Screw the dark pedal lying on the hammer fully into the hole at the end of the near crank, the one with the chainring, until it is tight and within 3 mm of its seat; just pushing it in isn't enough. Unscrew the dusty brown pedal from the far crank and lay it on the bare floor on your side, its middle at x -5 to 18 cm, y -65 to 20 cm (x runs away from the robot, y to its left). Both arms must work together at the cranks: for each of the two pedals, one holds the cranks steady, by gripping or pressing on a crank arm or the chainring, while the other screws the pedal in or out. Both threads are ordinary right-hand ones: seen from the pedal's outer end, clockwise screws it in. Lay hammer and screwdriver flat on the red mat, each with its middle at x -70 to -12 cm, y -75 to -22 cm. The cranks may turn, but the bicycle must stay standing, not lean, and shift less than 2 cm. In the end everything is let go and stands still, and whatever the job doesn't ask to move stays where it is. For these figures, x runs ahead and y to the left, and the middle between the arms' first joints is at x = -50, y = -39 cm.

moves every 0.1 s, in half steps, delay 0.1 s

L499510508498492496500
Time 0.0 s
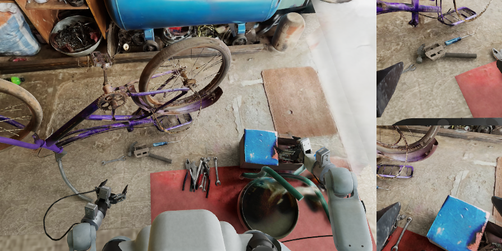C566 R605760345465560572590501543102e630719201 L415794306520558579597500476102e421749158

L501520518494486494500
L507540539489470483500e499552536
L508556557484456477500e476560552
L517570569480448472500
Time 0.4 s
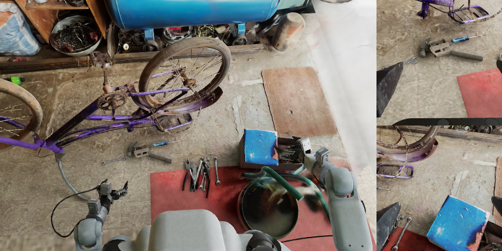C566 R605760345465560572590501543102e630719201 L414800311510562578599491495102e421755163

L518578576478444470500
L516594577474438468500e468602634
L517604586471432464500e534636661
L521606592471430462500e586642681
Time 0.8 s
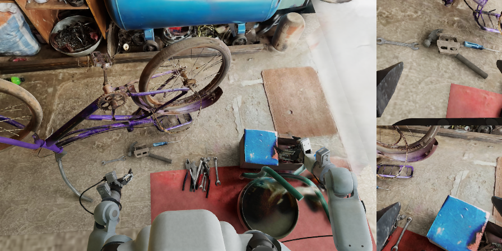C566 R605760345465560572590501543102e630719201 L414814324493571570590475535102e415770181

L524600598473430462500e610622689
L525588596477438466500
L515582587478440468500
L512584583478440468500e552522660
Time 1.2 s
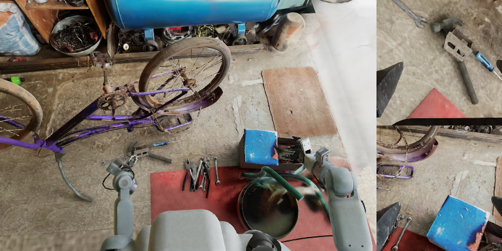C566 R605760345465560572590501543102e630719201 L417836342483587546549467581102e435790220

L510586581476438468500e522502658
L506588579474440470500
L512588579474440468500
L507582571476444470500e497462642
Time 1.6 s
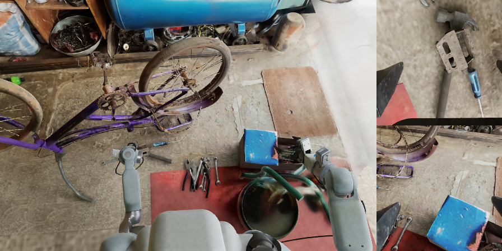C566 R605760345465560572590501543102e630719201 L418851356487595527507474596102e442791247

L505576563478448474500e476452629
L497554542483464485500
L504536524489478489500
L503518508494490494500e480486525
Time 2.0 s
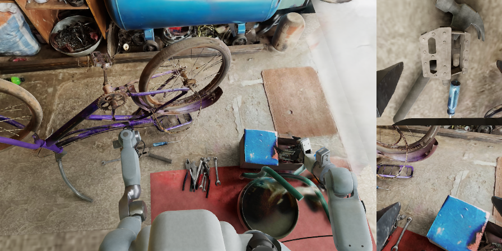C566 R605760345465560572590501543102e630719201 L419863368496599512473488595102e440783270

L504506502e482496505
L494502500
hold
hold
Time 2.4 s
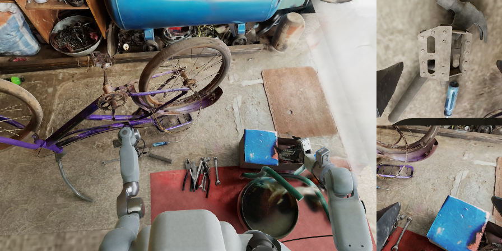C566 R605760345465560572590501543102e630719201 L419865368498599510470490595102e438782273

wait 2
L500510500496500502500
L500522502492502503500
L500542502486504505500
L500558500481504507500e479456563
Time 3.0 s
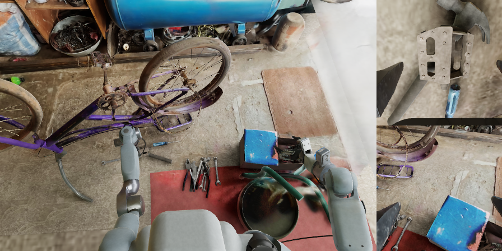C566 R605760345465560572590501543102e630719201 L419868369496600506471493595102e438780276

L498562496486504505500e478458554
L491558491490504503500
L497546490494500502500
L499534492
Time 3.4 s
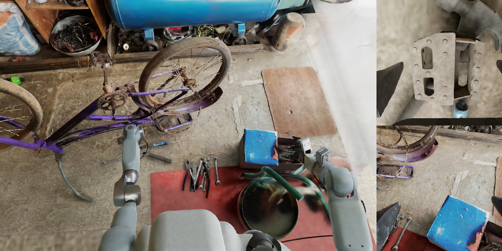C566 R605760345465560572590501543102e630719201 L418880369493600499473499596102e435772286

L502518496498500500464
L504506496498500498464
L504500500500500498473
L502500500500500500483
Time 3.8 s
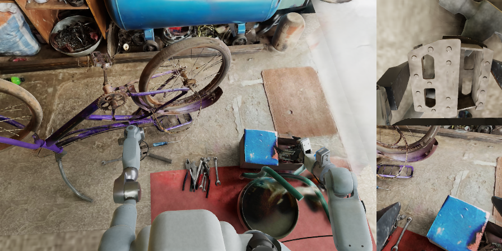C566 R605760345465560572590501543102e630719201 L418882369493600498472500596083e435770288

L502500500500500500483
L502500500500500500483
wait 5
R484504501498498500460 L500484498504500500490
R470508500498494502460 L500470496508500501490
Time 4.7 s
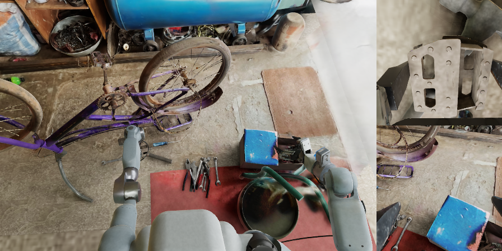C566 R605760345465560572590501543097e631718201 L419881369494600498472500596083e435772286

R428516498496486504460 L503432492518504505490
R400524498494482506479e517462533 L507400488525508508490
R374530498491476507491e524456550 L523378490539524515490e463566355
R370538494489474507500 L533368487544538521490e441550349
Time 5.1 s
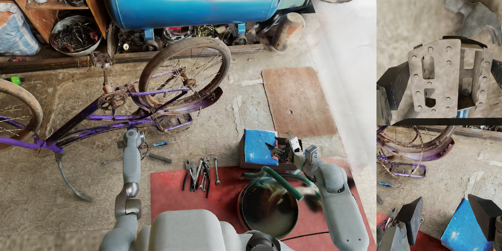C566 R590763346456561566585506552054e633715206 L420867366490599511477487596083e434783268

R368538494489474507500 L550374476544552525490
R366538496489476507500 L560380475546558528490
R366536496489476507500 L558386472546558528490
R366536494489474507500 L563388469544558527490e423482384
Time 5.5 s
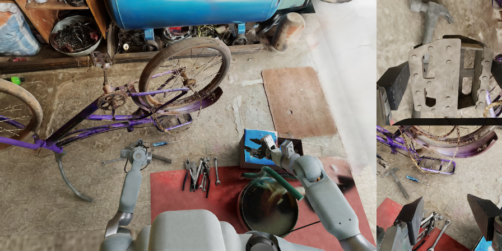C566 R563770346442562553575514565053e637710222 L428843362482587546516456588083e422789240

R368536494490474505500 L563386467542558527490e418468393
R370538494490476505500 L563388465542558527490
R372538496489476507500 L561390465542556527490
R374538496489476507500 L561394463540556527490
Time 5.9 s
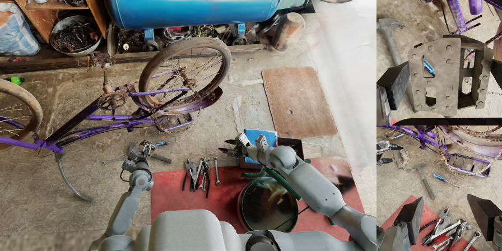C566 R535776345431562537561522576053e638705246 L439819357492564577557440556083e406782219

R376538498490476505500 L559402466536552525490
R376540498490476505500 L551410468534548525490e429430454
R376538500492476505500 L536438475525534518490e454450468
R376538500491476507500 L519464483513520509490
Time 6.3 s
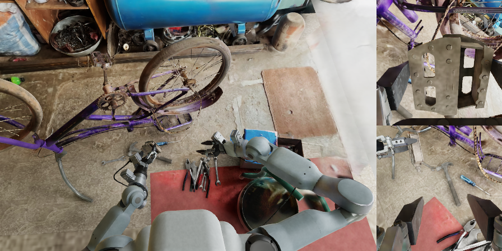C566 R509783344423560520545531584053e630704274 L449800352512541590581443515083e390769208

R373534502489478507500 L509482493506510504490
R375536504490478505500 L502492498
R383532505491478507500
R393530506493482508500
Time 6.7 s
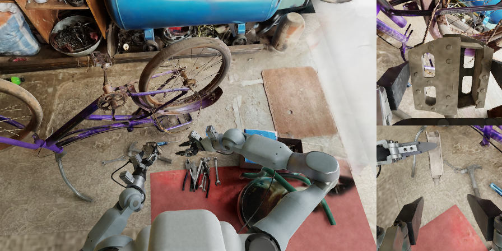C566 R482790343418557501528539588053e614708297 L451796350517538591584446507083e387765207

R427524508496488504500
R453514506496492502500e447494540
R481506509e470484522
R498504506
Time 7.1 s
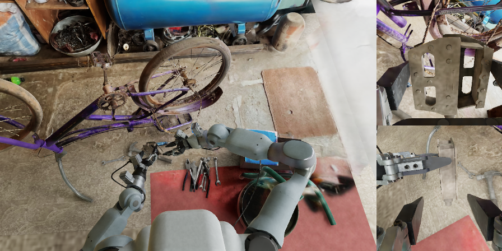C566 R468794343416554492519543588053e601711308 L451796350517538591584446507083e387765207

R504502504
hold
hold
R490508501502498502500
R478516500502496504500
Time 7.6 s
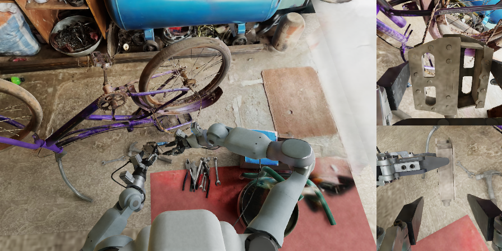C566 R468794344416554492519542589053e599710309 L451796350517538591584446507083e387765207

R464530497502496502500
R456536497502496502500e450510528
R460530497e452500526
R474526498
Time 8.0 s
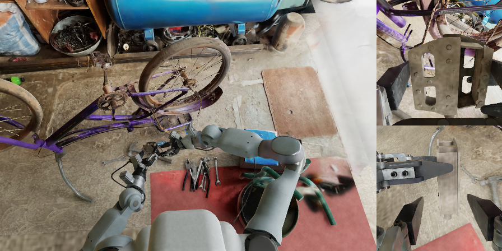C566 R459800343415552490515542590053e592713313 L451796350517538591584446507083e387765207

R488514503500500498460
R496506500500500500460
R502504500500500500460
R502502498498500500477
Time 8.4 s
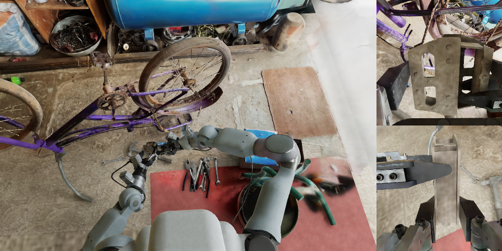C566 R458801344415553490515541590023e588713315 L451796350517538591584446507083e387765207

R500502496498500500478
R500502496500500500478
R500502496500500500478
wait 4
L498500500500500500519
L498500500500500500519
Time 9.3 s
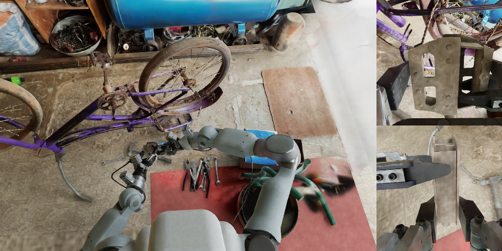C566 R458801344415552491516541590023e589713315 L451796350517538591584446507084e387765207

L498500500500500500516
R500496506 L500502498500500500505
R500496506
R500496506
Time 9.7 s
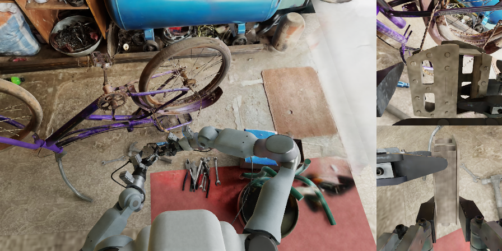C566 R458802343416553490515542590023e589713315 L451796350517538591584446507101e386765207

R500496504
R500498502506496500490 L500502498496502500500
R500498502512492501490 L500502494494504500500
R500500502528482504490 L501496490488508501500
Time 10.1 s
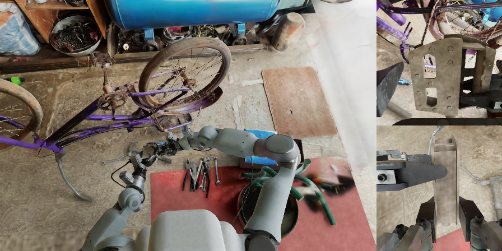C566 R458801343416553490513539591023e588712315 L451797350518539590584446507101e385764207

R500502502542474505490e483474509 L503498484482514503500
R502504500550470504490e479468510 L502490480478520504500
R504502500556466504490 L500492476470524504500
R502502498558464506490 L498488476469524506500
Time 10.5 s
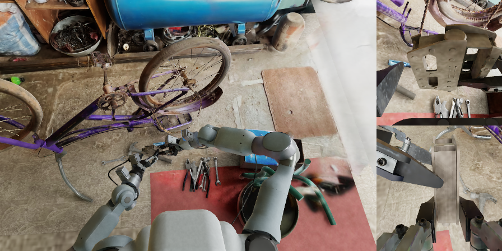C566 R458801343415553490493508599023e586708316 L452798345528554579585448506101e379758211

R500502498558464506490 L498486478471524506500
R500502500552468506490 L499488482476522504500
R500500502546472506490 L495490490482516505500e460444549
R502500502532482502490 L494496494488510503500e463442541
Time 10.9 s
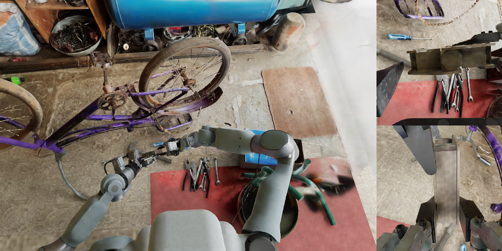C566 R458801343416553490469468589023e583705317 L453797339538569561587451502101e372750219

R502500502518490501490 L496500496492506503500
R500500498508494501490 L500502496
Le491484507
Le492484505
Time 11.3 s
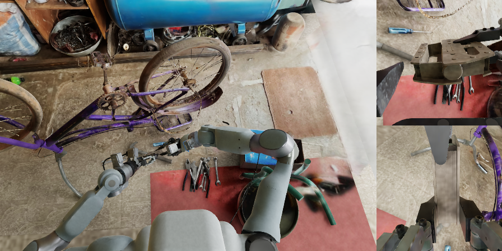C566 R458802343416553490463457582023e583704318 L452796339539573556588452501101e368744224

hold
hold
hold
hold
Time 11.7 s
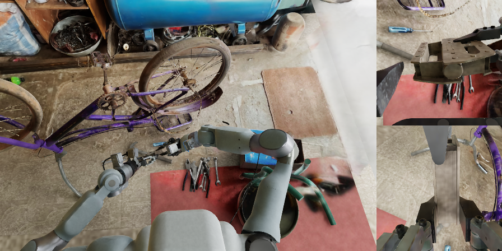C566 R458802343416553490463457582023e583704318 L452797338539573556588452501101e367743224

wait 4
L506508506500502498500
L511514511500502496500
L511518513498500496500e499500518
L513518513498500496500e496492522
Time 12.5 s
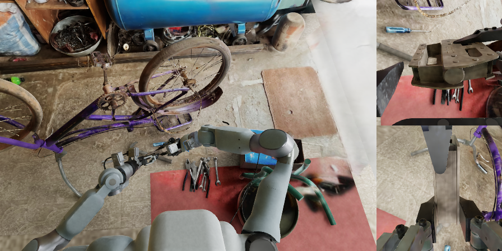C566 R458802343416553490463457582023e583704318 L454798340541572556587450501101e368744225

L505512508500502498464
L502506502500502500464
L500500500500500500473
L500500498500500500484
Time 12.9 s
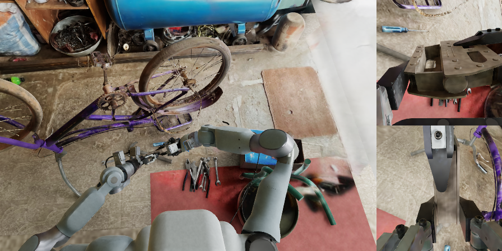C566 R458802343416553490463457582023e583704318 L455800341542572555586449500083e367743228

L500500498500500500484
L500500498500500500484
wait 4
R500500500500500500520
R500500500500500500520
R500500500500500500517
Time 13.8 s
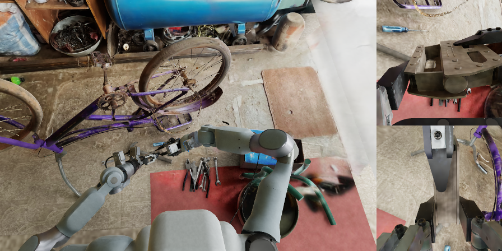C566 R458802343416553490463457582030e583704318 L455800341542572555586449501083e367743228

R500500500500500500506
hold
hold
hold
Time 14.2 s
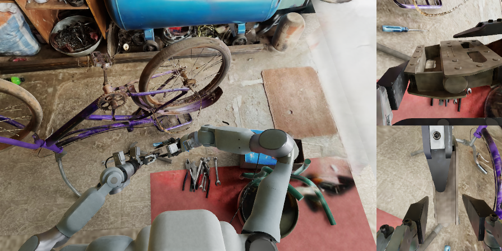C566 R458802343416553490463457582042e583704317 L455800341542572555586449501083e367742227

hold
R514492501 L490506499
R528482502 L478514498
R527464516492508505500 L454520504506490498490
R520452524485514509500 L437518511510480497490e480444472
R482440549471528516460 L438504517519466493490e487458467
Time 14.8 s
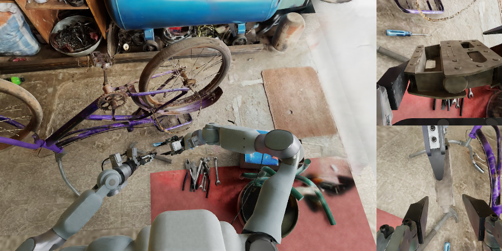C566 R462796346414551492467459585042e587703316 L449802342541569560585448502083e365739224

R443434566458540523460 L446486528529454490490
R424434574454544527470 L458476525535450487490
R422434574450546528490 L458474529537446485490
R420432578450546528500 L456474529535444485490
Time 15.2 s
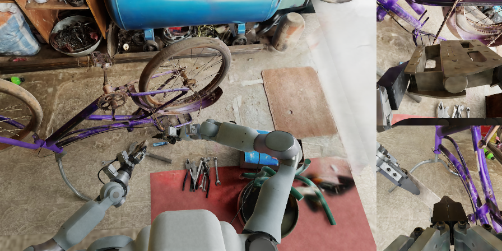C566 R451782360406535505500486599000e586707316 L437797350520549585578440517083e368740216

R420432578450546528500 L456476531535444483490
R420430578450548528500 L453476534537444483490e612638473
R420430576450548528500e447518516 L451478536537444485490e640642485
R423434568452542526500e438508517 L455482533533448487490
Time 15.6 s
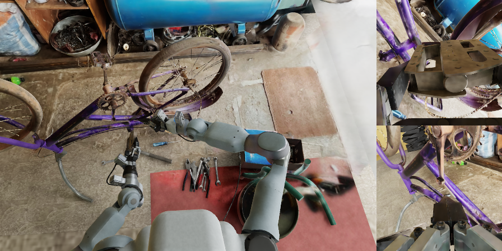C566 R435768377407522529534527590000e579714318 L427789357485522597561426526083e386765210

R427438565456538523500 L457484531529452486490
R450454548471528518500 L472490524521468492490e626572508
R466472527483518511500 L485496517512482495490e613552495
R489494515492510503500e482492505 L484504505504488496490
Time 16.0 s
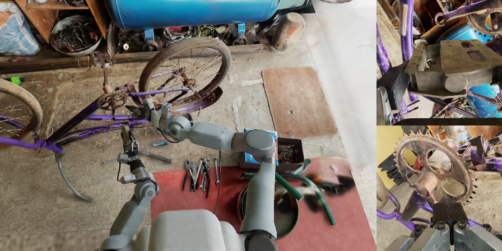C566 R423757389413518546548554569000e569716321 L420785362460505591548416526083e410783212

R494496502e492488503 L490504501
L496502502
hold
hold
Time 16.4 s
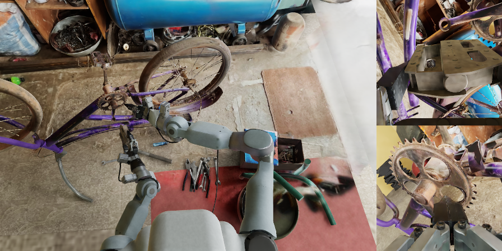C566 R422756390414518548549556567000e567715322 L419785362457505590546415527083e417786211

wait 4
R498500506
R493500510
R497502510
R497502512498500502500
R495502514e486484503
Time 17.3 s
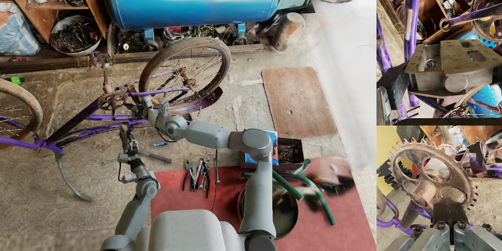C566 R421756391414518547549556567000e565715322 L419785363457505590546415527083e417786211

R497502512e486480505
R499500512
R499502516
R497502512
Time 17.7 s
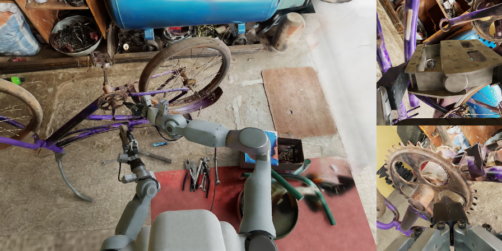C566 R420756393414518547548557566000e563713322 L419785363457505590546415527083e417786211

R497502512
R495502512
R497502510
R499502508
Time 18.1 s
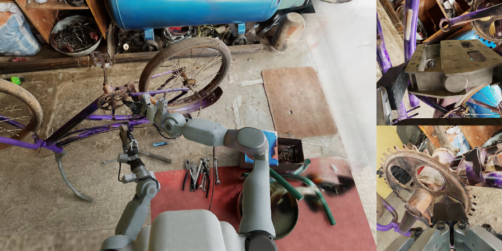C566 R419756395414518547548557566000e561713323 L419785363457505590546415527083e417786211

R499502508e490488501
R497502508e490488501
R499500510
R499500510
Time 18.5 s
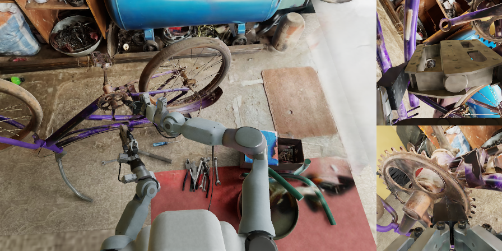C566 R418756396414518547548557566000e560712323 L419785363457505590546415527083e417786211

R499502510
R499500512
R500500500500500500500
R500500500
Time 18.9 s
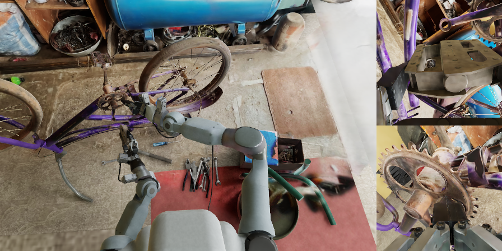C566 R418757395413518546547557567000e559712323 L419785363457505590546415527083e417786211

hold
hold
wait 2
R500500502 L488496503498502506490
R500500504 L477490508497502512490
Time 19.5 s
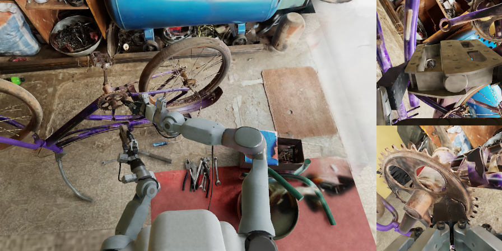C566 R417757395413518546548557567000e559712323 L418785363457505590548416527083e417786211

L463484513495500518490e510504497
L459484517492500519490e516506499
L463494515495498510490
L475498516498498504490
